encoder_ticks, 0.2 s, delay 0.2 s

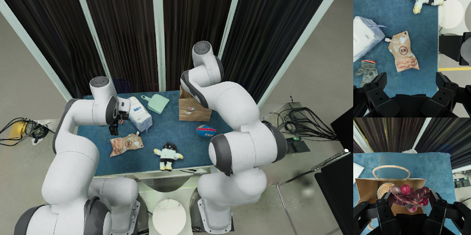R joints -6 -7 14 -123 -16 133 -28, 586 -205 365, 34 -19 -92, -3 -98 19, 61. L joints 0 -41 0 -154 1 112 45, 324 250 309, -1 2 -100, -100 1 2, 85. Camera -191 -11 1220, 52 -3 -85, -3 -100 2
1974,1965,2209,651,1868,3561,1726,61,2045,1582,2047,297,2058,3322,2556,85

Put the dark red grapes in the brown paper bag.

1973,2044,2232,599,1657,3652,1912,42,2045,1582,2047,297,2058,3322,2556,85
